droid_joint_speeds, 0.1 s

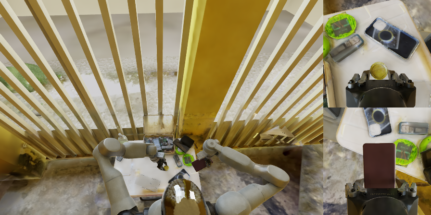R joints -1 24 -47 119 -16 -30 -86, 362 -280 143, 5 -4 -100, 94 34 4, 79. L joints 144 65 -67 -98 -59 8 30, 373 18 56, -14 -38 -91, -94 35 0, 44. Camera -52 56 1333, 65 -4 -76, -9 -100 -3

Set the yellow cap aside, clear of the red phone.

[0.00, 0.36, -0.16, -0.02, -0.25, -0.11, -0.01, 0.62, 0.16, 0.01, 0.08, 0.26, 0.23, -0.29, 0.08, 1.00]
